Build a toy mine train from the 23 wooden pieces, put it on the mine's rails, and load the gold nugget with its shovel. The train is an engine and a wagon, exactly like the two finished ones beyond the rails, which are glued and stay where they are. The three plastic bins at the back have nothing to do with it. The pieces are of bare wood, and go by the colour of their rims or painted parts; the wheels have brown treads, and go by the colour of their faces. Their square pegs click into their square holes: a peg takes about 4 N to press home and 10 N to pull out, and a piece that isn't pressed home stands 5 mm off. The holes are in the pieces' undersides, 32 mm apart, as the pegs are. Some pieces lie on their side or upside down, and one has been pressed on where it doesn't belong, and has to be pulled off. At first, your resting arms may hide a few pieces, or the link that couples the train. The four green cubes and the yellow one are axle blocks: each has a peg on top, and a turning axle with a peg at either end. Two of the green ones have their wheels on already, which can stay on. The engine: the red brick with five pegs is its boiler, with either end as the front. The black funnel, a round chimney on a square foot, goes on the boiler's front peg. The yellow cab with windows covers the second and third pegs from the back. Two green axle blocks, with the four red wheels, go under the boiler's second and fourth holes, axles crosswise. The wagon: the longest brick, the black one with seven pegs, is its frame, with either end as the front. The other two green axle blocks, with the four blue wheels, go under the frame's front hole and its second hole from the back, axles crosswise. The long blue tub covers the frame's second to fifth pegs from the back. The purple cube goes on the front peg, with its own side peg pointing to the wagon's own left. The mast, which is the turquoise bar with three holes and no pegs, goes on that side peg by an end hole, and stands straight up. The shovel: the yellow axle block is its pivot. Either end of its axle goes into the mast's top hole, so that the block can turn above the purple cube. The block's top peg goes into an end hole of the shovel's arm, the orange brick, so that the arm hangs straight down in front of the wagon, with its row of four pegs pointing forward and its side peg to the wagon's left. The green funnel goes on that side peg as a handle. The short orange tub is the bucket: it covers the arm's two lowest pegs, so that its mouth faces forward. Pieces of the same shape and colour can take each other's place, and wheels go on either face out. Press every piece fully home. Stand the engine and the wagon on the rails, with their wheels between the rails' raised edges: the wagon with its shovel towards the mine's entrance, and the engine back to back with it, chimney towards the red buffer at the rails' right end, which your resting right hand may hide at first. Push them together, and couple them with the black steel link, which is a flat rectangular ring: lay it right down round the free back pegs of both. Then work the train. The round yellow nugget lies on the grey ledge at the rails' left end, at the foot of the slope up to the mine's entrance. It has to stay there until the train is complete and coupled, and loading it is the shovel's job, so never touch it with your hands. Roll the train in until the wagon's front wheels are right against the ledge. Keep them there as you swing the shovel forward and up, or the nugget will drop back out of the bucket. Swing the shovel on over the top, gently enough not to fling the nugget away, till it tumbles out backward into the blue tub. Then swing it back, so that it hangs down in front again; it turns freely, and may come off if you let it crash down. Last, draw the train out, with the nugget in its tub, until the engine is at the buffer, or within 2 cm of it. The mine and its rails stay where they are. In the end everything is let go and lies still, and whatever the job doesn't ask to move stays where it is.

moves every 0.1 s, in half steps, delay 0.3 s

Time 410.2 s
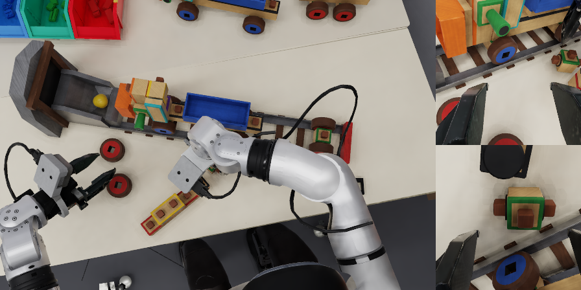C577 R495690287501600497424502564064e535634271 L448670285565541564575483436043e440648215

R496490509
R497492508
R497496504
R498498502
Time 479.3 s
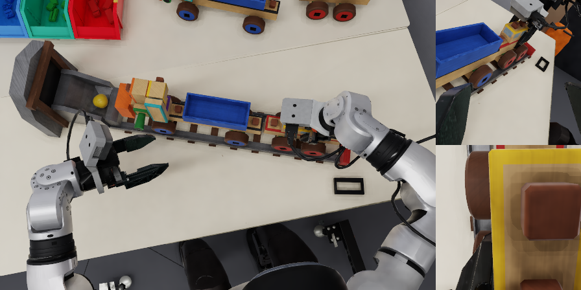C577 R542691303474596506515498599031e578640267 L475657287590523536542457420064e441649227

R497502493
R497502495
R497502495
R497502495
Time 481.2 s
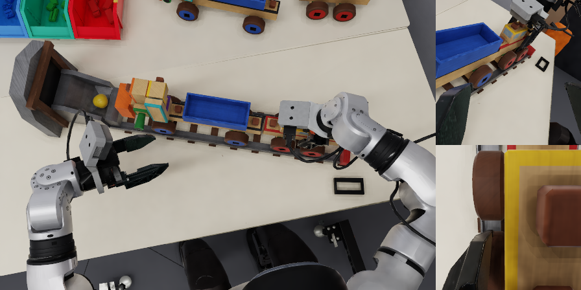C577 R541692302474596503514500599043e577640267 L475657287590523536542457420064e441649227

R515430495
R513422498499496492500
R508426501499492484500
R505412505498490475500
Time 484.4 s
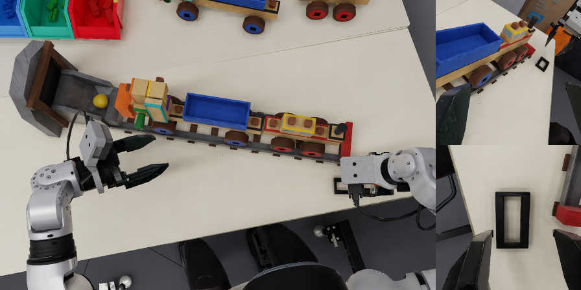C577 R567689277474596501499498600043e595627240 L475657287590523536542457420064e441649227

R507508493
R505508493
R505508493
R505506495
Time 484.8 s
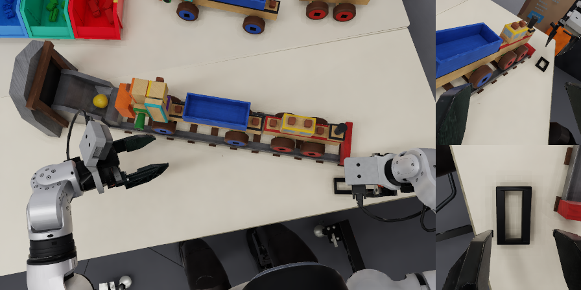C577 R568690277473596501499498600043e595626239 L475657287590523536542457420064e441649227

R503504496
hold
hold
hold
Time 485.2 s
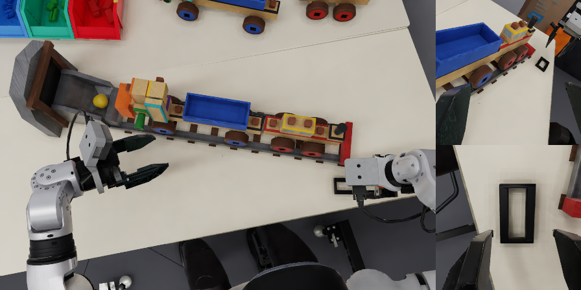C577 R569691277474596500499500600043e595626239 L475657287590523536542457420064e441649227

R498506500500502502509
R498512500500502502509
R496516499500502502506
R496516499
R496514499
R496514499
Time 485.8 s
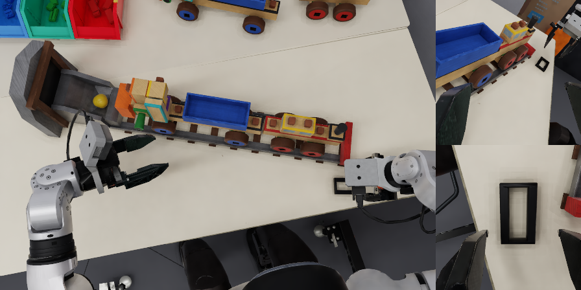C577 R569692276474596500500500600051e595627240 L475657287590523536542457420064e441649227

R496514501
R496516499
R496516499500500502500
R496514499
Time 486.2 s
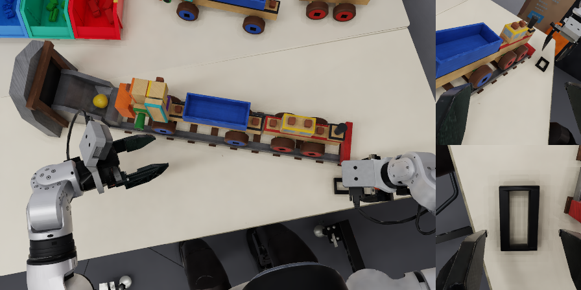C577 R568695276473596500500500600052e595628241 L475657287590523536542457420064e441649227

R496514501
R496514501
R494516499
R494516499
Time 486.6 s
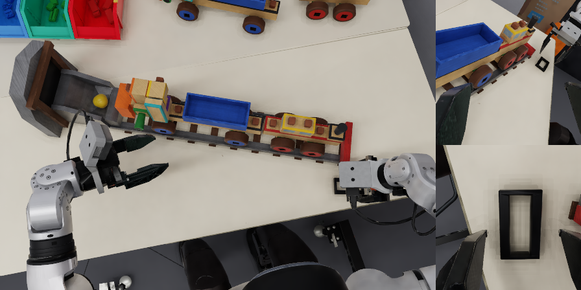C577 R568697276473596500500500600052e595629242 L475657287590523536542457420064e441649227

R496514499
R496514499
R496514499
R496516499
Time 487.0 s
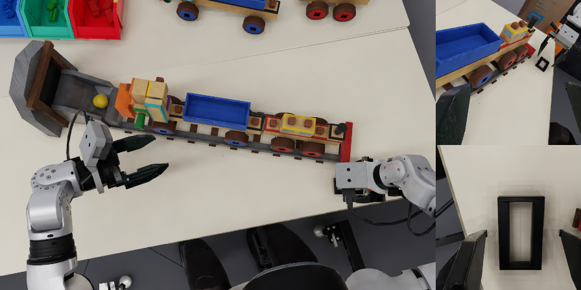C577 R567700276472596500500500600052e595630244 L475657287590523536542457420064e441649227

R496516499
R496514499
R498508500
hold
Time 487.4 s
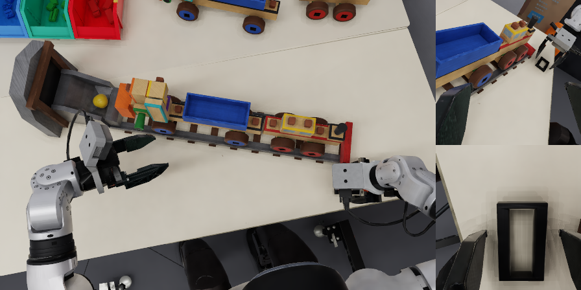C577 R566703276472596500500500600052e594631245 L475657287590523536542457420064e441649227

hold
hold
hold
R500500500500500502460
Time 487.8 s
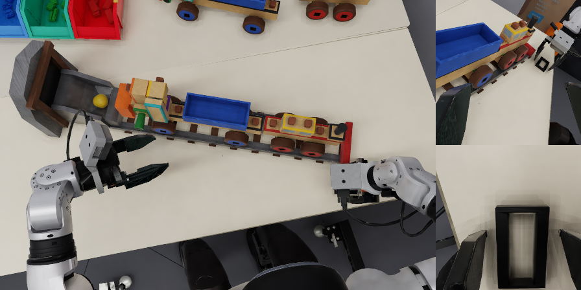C577 R566704276472596500500500600052e594632246 L475657287590523536542457420064e441649227

R500500500500500502460
R498500500500500502461
R498500498500500500465
R500500498500500500465
R500500500500500500465
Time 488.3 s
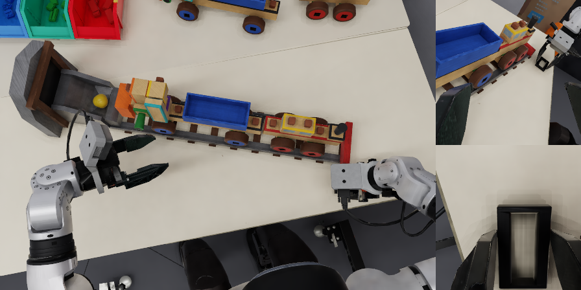C577 R566704277472596500500500600036e594632246 L475657287590523536542457420064e441649227

R500490500
R500482500
R500468500
R496458501
R484444511
R472436517
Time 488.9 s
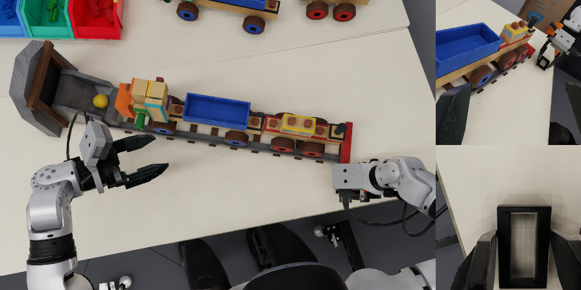C577 R567703276473596500501500600036e594631245 L475657287590523536542457420064e441649227

R459418527502502500490
R452406530
R443400534
R439402536498504500490
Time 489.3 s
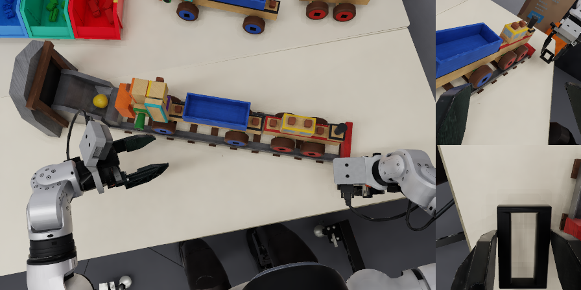C577 R564694278473596500500500600036e594629244 L475657287590523536542457420064e441649227

R435408543
R434410549500508500490
R436426549502508500490
R440440548504508501490
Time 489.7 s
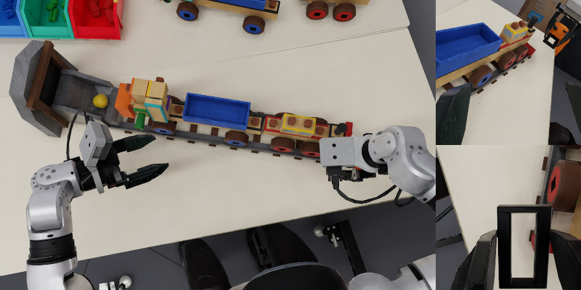C577 R554678284473596499500501600036e591627250 L475657287590523536542457420064e441649227

R447454543504508501490
R443466547504506501490
R438480548502506500490
R440486548504506501490
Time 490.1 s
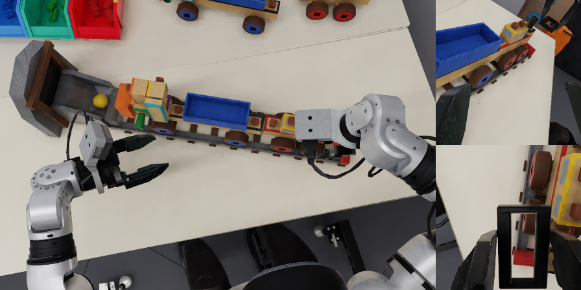C577 R542667291474596499502502600036e581625261 L475657287590523536542457420064e441649227

R445496547504506501490
R452504542506506501490
R456508539506504501490
R463506534506504501490
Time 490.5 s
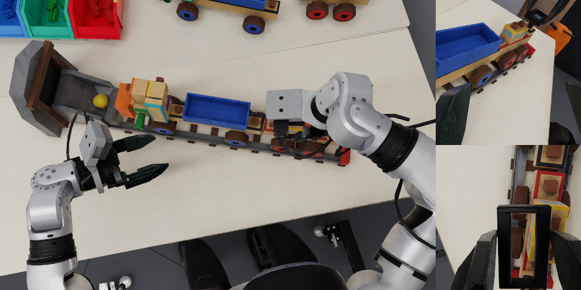C577 R531665298474597498504503600036e571625268 L475657287590523536542457420064e441649227

R475500526506502501490e469492504
R482500519e477490502
R483500513
R479502513
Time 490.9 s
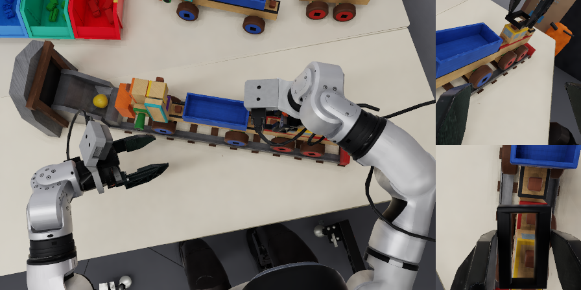C577 R524669303475597499506502600036e562627272 L475657287590523536542457420064e441649227

R481500513
R484500511
R484498511502502502490
R484498511
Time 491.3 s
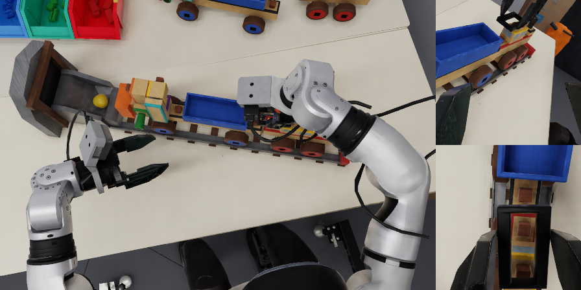C577 R521671305475597500506502600036e559627272 L475657287590523536542457420064e441649227

R488496510
R493492507
R495490505
R495490505
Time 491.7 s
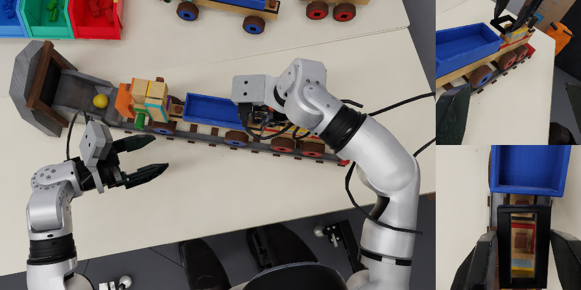C577 R519673306474597499507502600036e556628273 L475657287590523536542457420064e441649227

R495488505
R495488505
R497488504
R498492502
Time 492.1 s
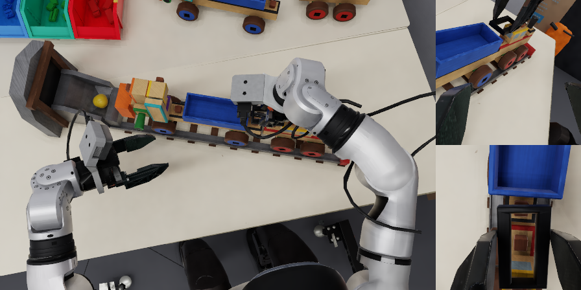C577 R519673306474597499508503600036e556628273 L475657287590523536542457420064e441649227

R498494500
hold
hold
hold
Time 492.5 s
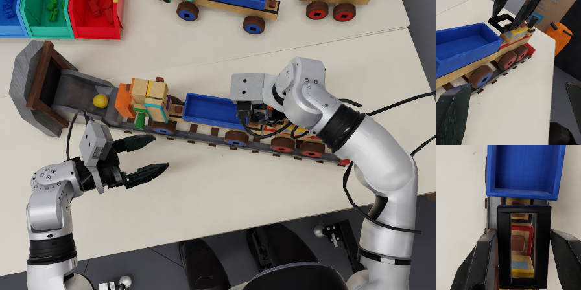C577 R519672307474597501507501600036e556628273 L475657287590523536542457420064e441649227

hold
R498502500504500501490
R498502498508500503490
R498506498506500503490
R499512496
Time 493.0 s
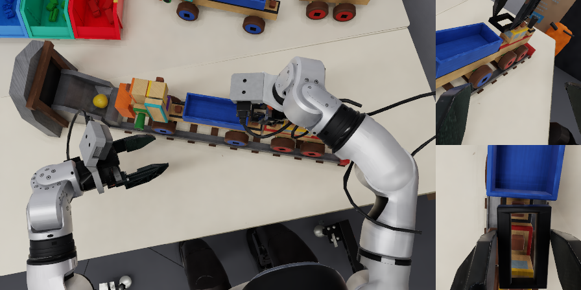C577 R519672307474597501507501600036e556628273 L475657287590523536542457420064e441649227

R496522497
R496528497
R495528495
R495520495
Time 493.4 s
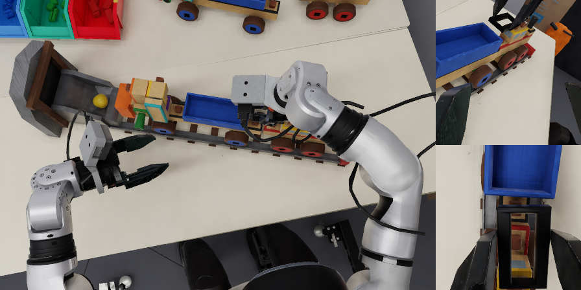C577 R519672307474596505507497600036e557628273 L475657287590523536542457420064e441649227

R495518495
R496518497
R496520497
R496522497
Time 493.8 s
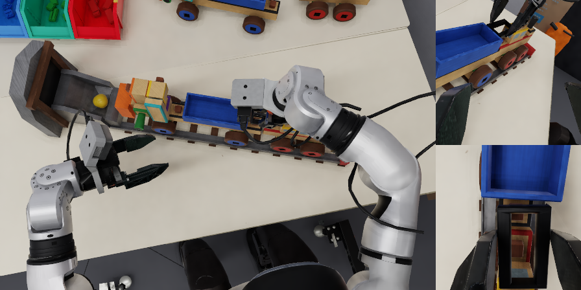C577 R519676307474596505507497600036e558630273 L475657287590523536542457420064e441649227

R494518497
R494512497
R495506495
R497504495
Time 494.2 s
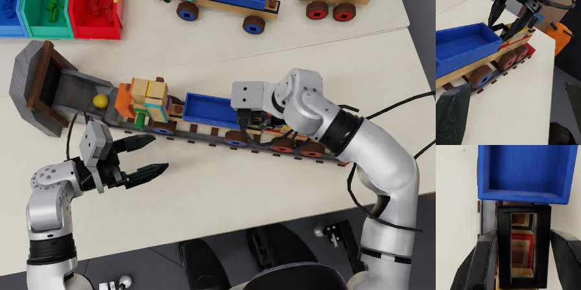C577 R519679307474596505508497600036e558632273 L475657287590523536542457420064e441649227

R497504495
R498504498
R498504498
hold
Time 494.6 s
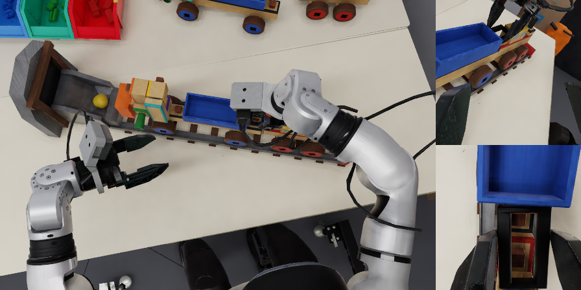C577 R519679307474596505507497600036e558632273 L475657287590523536542457420064e441649227

hold
hold
hold
hold
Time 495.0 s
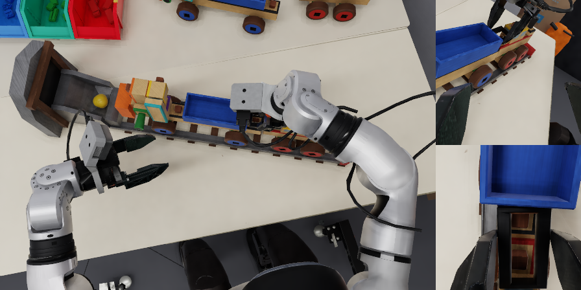C577 R519680307473596504507498600036e558633273 L475657287590523536542457420064e441649227

R500498500
R500500500
R500502500
R500508500
R500512500
R498516500
R498516500
R498516500
R500508500
hold
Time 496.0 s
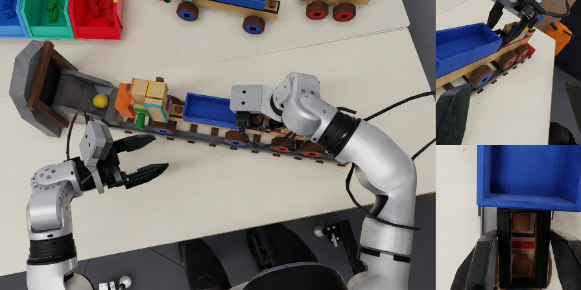C577 R519682307473596504507498600036e558634274 L475657287590523536542457420064e441649227

hold
hold
R500500500500500502514
R500500500500500502508
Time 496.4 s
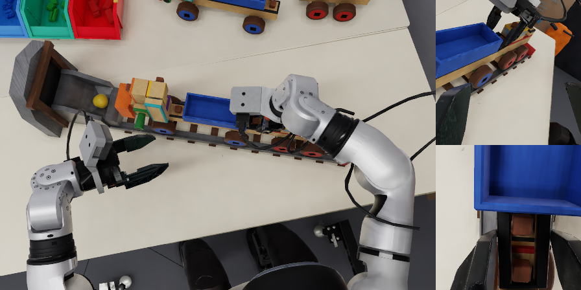C577 R519684307473596504507498600036e558635274 L475657287590523536542457420064e441649227

R500500500500500502506
hold
hold
hold
R504486499
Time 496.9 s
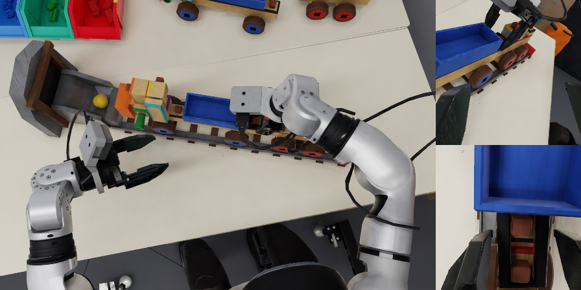C577 R519683307472596504507498600044e558635274 L475657287590523536542457420064e441649227

R509470497
R515444497
R519428495
R521442496 L493504503497494493500
R519466495498500502500 L487508506493488484500
R521476498499502504500 L477512512486478475500
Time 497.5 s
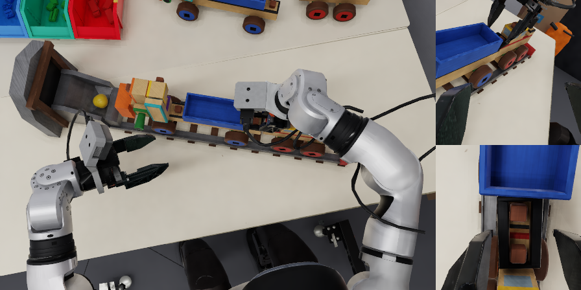C577 R520677307471596504507498600043e560632273 L475657287590523536542457420064e441649227

R521472498501502508500 L473512515485474469500
R519466495502500511500 L469512515482472466500
R518466493502500513500 L469512517482472466500
R519468493501500514500 L469510517482472466500
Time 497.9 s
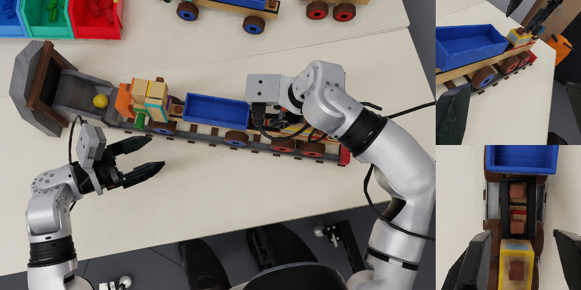C577 R524670306470595504509499600043e563627271 L472659288589517542545449427064e441651226

R519470493501500514500 L469512517482472464500
R519476493501498514500 L467512514482472464500
R519482493501498514500 L467514514482472464500
R519488493501500514500 L467514514482472466500
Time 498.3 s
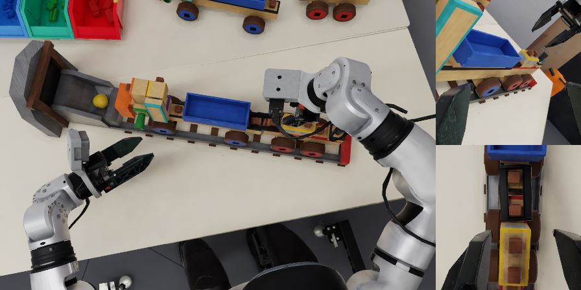C577 R529664306463593506511498599043e569626269 L467662291583506556545433441064e442654224

R518490493501500516500 L467514514482472466500
R518494493501500516500 L467512514482474466500
R517496495501500516500 L467514512482474464500
R515500495501500514500 L467514512482472464500
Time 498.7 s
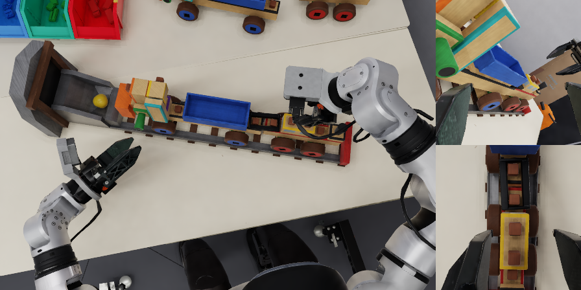C577 R533661305455589507512498599043e575626266 L461666293572498569539419457064e443658222

R513504496501498514500 L467516512482472464500e518540493
R513508496501498514500 L467512514482472464500e521542498
R513510496503500517500 L465512512482474466500
R511512496503500517500 L462512509481474468500
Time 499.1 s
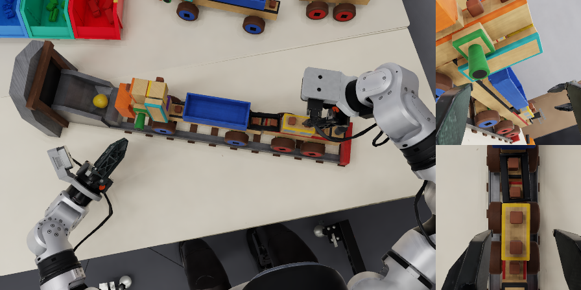C577 R537661304448585508513499599043e580627263 L455669295559494581528408473064e444662221

R509514496503500517500 L466514510484474467500
R505518497503500517500 L466516510482472466500
R504518499503500515500 L466510508483474470500
R500512500502498513500 L475504504489484482500
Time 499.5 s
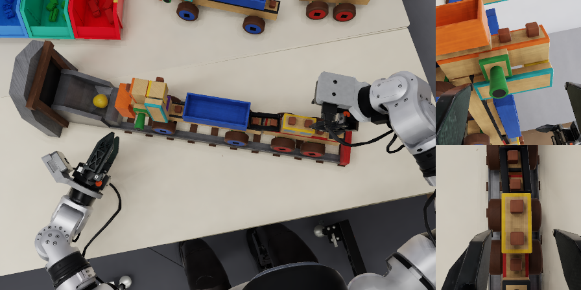C577 R541664304441580510515499599043e584630260 L449673298543493590512402487064e449669221

R500510500502498511500 L480506500490486486500
R502512500500500510500 L486510501490488488500
R504512501501502508500 L489510504490488486500
R502510502503502509500 L489504502492492490500
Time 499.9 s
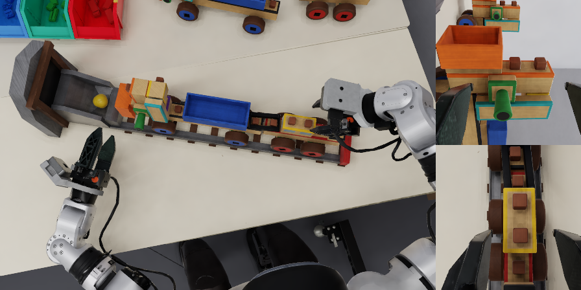C577 R542668303436576510514499599043e587632258 L444675300528495596495400497064e457677226

R504510503503502509500 L493504505494492491500
R502512500501502508500 L495506505494492491500
R502510500501502508500 L495508505492492490500
R502506502 L499502504495496495500
